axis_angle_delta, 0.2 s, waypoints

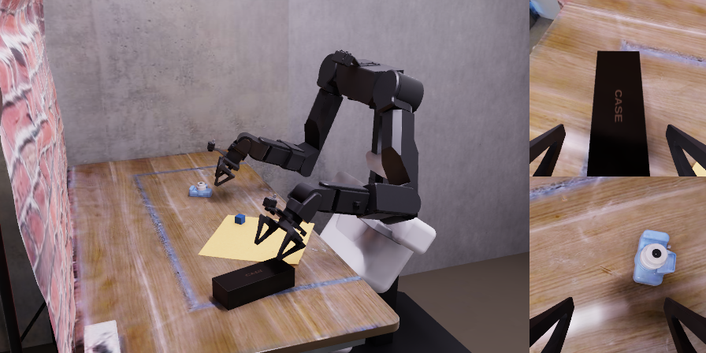R 492 -174 84, 57 -16 -81, -29 -96 -1, 89. L 536 460 118, 70 16 -70, 23 -97 1, 98. Camera 1004 1678 791, -33 -88 -34, -94 35 0

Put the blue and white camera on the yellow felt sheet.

right position: 0.7 -2.7 0.1; rotation: -0.16 0.00 -0.99 4.9; gripper: 9.0
left position: -1.0 0.2 -0.2; rotation: 0.63 0.77 0.09 0.8; gripper: 10.0
